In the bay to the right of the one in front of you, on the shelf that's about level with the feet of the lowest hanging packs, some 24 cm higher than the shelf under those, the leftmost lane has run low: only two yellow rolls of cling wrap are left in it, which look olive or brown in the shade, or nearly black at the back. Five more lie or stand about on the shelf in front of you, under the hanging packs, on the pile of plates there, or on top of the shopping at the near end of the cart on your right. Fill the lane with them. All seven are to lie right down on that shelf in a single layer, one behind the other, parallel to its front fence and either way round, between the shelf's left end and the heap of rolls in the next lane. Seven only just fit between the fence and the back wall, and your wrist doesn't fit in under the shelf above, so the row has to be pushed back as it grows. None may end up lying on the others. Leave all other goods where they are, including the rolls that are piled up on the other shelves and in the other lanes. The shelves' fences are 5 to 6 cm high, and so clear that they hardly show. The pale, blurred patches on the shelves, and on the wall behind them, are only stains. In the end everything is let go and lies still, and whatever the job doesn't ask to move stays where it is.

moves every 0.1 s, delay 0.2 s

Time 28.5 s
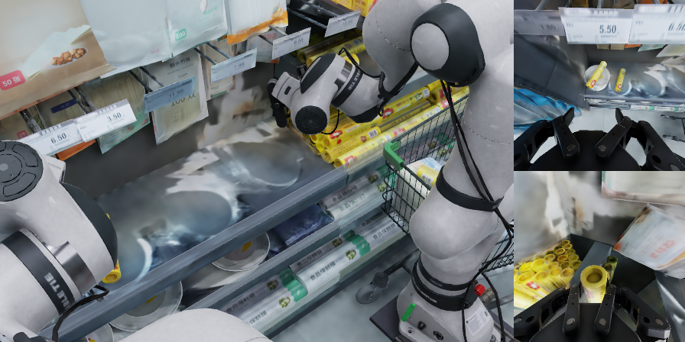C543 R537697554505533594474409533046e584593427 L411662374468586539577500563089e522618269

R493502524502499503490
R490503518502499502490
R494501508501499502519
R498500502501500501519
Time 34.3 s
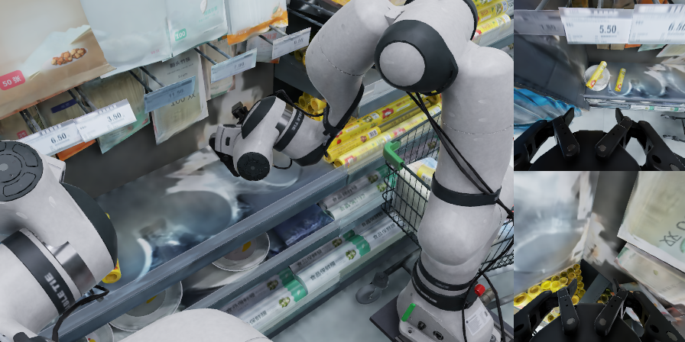C543 R495713525496539592439426529078e568598429 L411662374468586539577500563089e522618269

R476510478497495494500
R476511477497494493500
R477509477497494493500
R477510477497494494500
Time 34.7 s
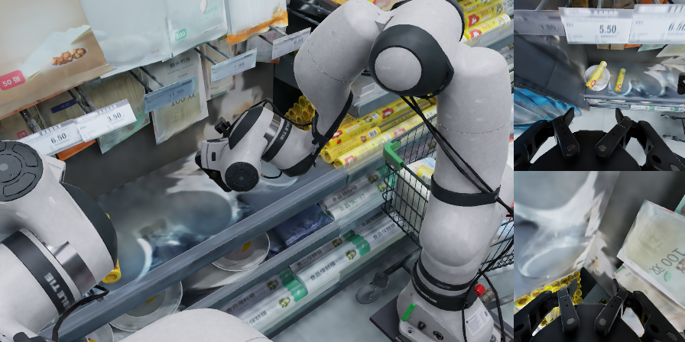C543 R485717515492543590430433526078e564600428 L411662374468586539577500563089e522618269

R477510477497494493500
R476510476497494493500
R477510476497494494500
R477510476497494494500
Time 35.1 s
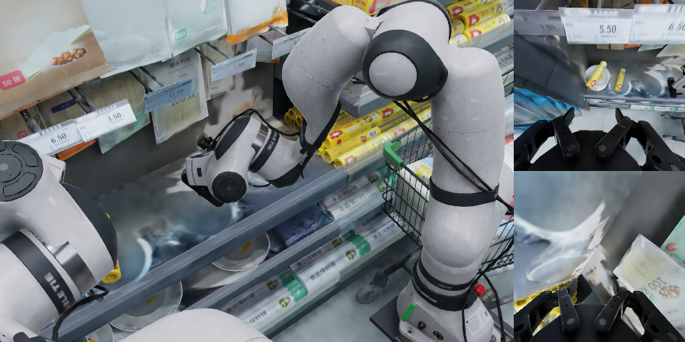C543 R474722504487549586421442521078e560602428 L411662374468586539577500563089e522618269

R477510477497494494500
R476510477496494494500
R476510476496494494500
R478509476497494493500
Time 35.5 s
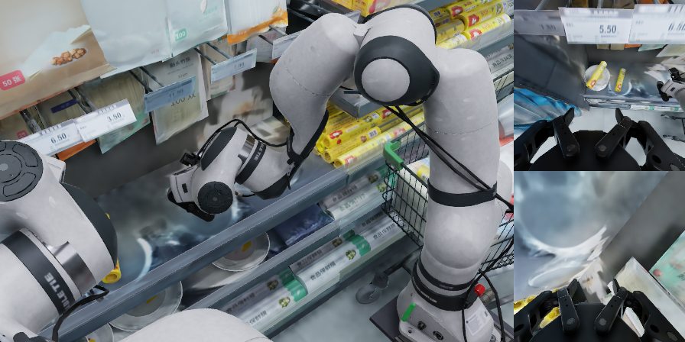C543 R464726493483554582415450515078e556604427 L411662374468586539577500563089e522618269

R478509475497493493500
R477510475497493494500
R477510476497494494500
R477510476497494494500
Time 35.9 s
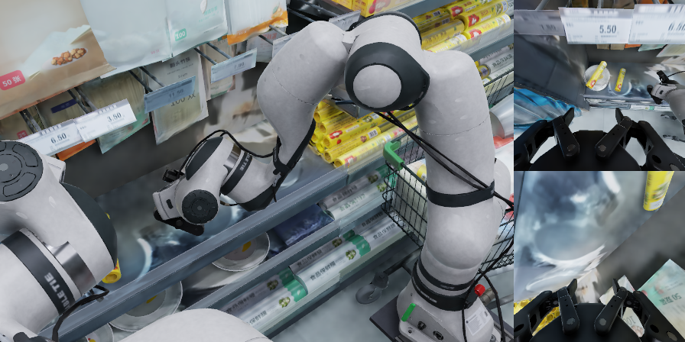C543 R455730484480559579410457509078e552607427 L411662374468586539577500563089e522618269

R477510475497493494500
R478509476497493494500
R479510476497493494500
R477509475497493494500
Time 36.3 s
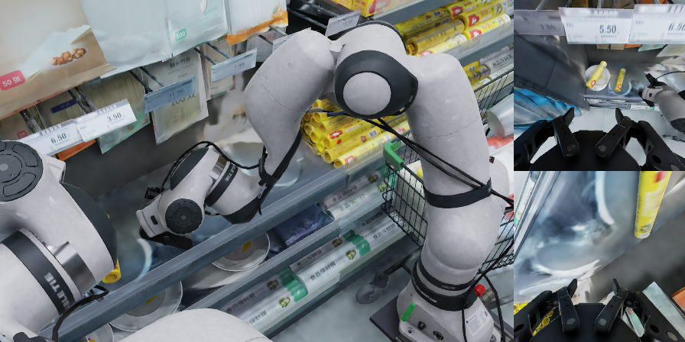C543 R446734473477564574406466501078e547611427 L411662374468586539577500563089e522618269

R477509474497493495500
R478509474497493495500
R478510474497493494500
R478510474496493494500
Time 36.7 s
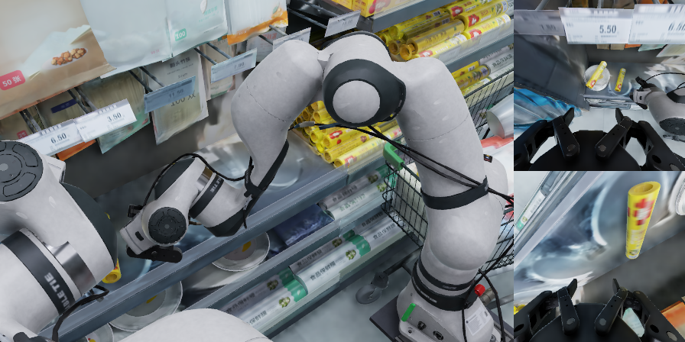C543 R437738462475568569404472492078e542615426 L411662374468586539577500563089e522618269

R477509475496493495500
R478509475497492495500
R479509474497492494500
R479509473497493495500
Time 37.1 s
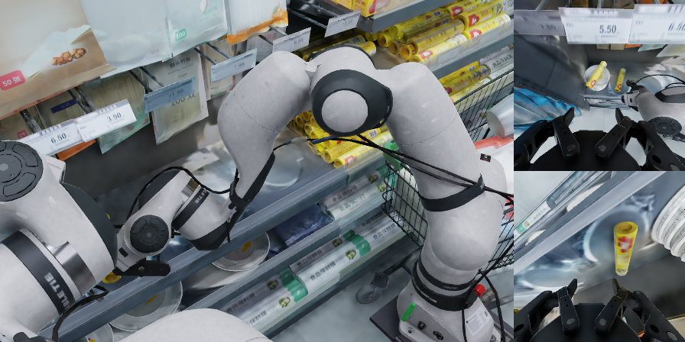C543 R427742452473573562404479482078e537620426 L411662374468586539577500563089e522618269

R487505485498496497500
R489504488498496497500
R489504486498495497500
R486505482497495497500
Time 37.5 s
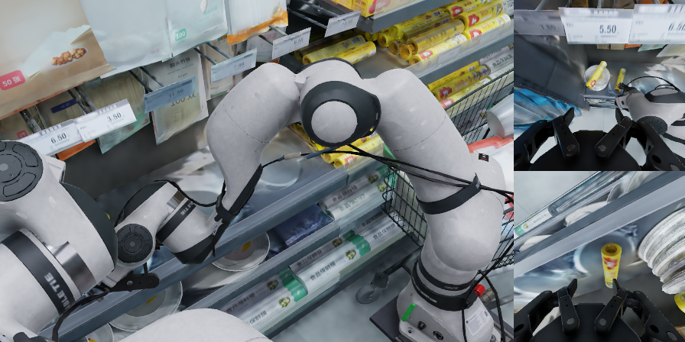C543 R421745444472577558405484475078e533625425 L411662374468586539577500563089e522618269

R493504490499498498500
R495502494499498498500
R494501493499498498500
R493502490499498498500
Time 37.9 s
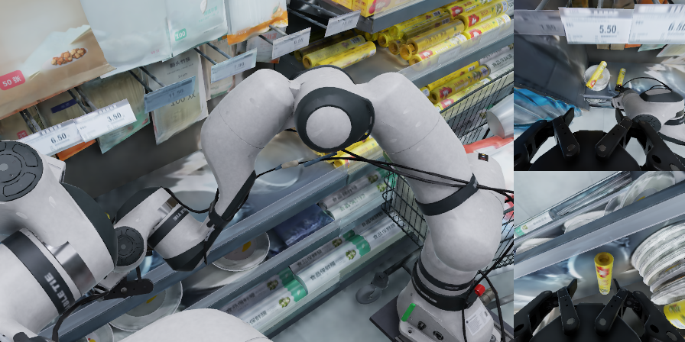C543 R417747439471579555406486470078e531627425 L411662374468586539577500563089e522618269

R494501493499498498500
R496501494
R496501495499498499500
R496502494
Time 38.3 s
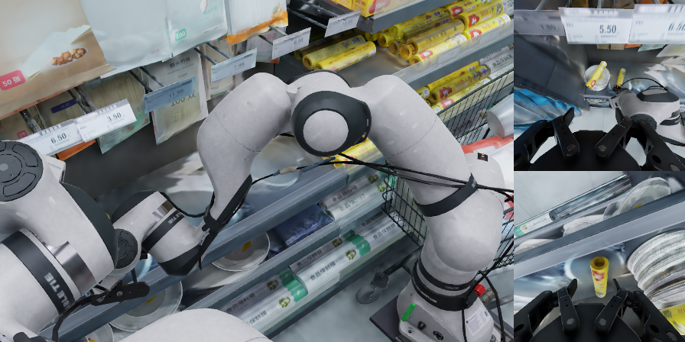C543 R415747435471580553406487468078e530629424 L411662374468586539577500563089e522618269

R496501494499498499500
R497500496
hold
hold
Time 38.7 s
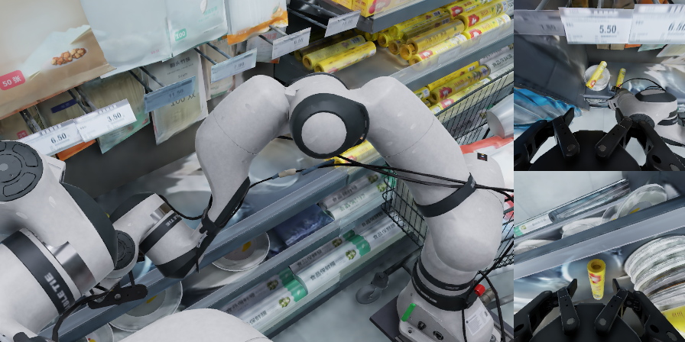C543 R414748433471581551407488466078e530630424 L411662374468586539577500563089e522618269

hold
hold
R497509506
R493518512
R490525515500500499500
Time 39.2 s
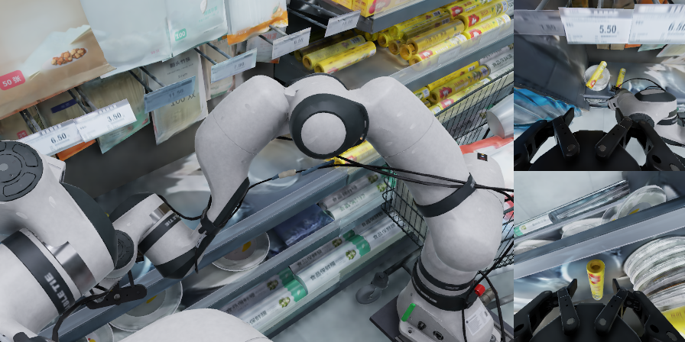C543 R413749434471581551407488466078e529632425 L411662374468586539577500563089e522618269

R490524512
R493518508
R494515506500499500500
R496507504500499500460
